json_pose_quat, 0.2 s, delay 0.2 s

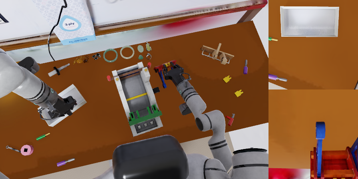R 412 -219 94, 86 12 -49, -14 99 0, 30. L 267 197 280, -16 -11 -98, 42 -91 3, 0. Camera 118 7 975, 25 -6 -97, -22 -97 0
{"right": {"position": [0.412, -0.219, 0.094], "rotation": [0.503, -0.060, 0.862, 0.036], "gripper": 0.030}, "left": {"position": [0.267, 0.197, 0.280], "rotation": [0.036, 0.972, 0.215, -0.090], "gripper": 0.000}}

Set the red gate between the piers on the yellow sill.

{"right": {"position": [0.398, -0.205, 0.116], "rotation": [0.428, -0.092, 0.894, 0.092]}, "left": {"rotation": [0.036, 0.972, 0.214, -0.090]}}
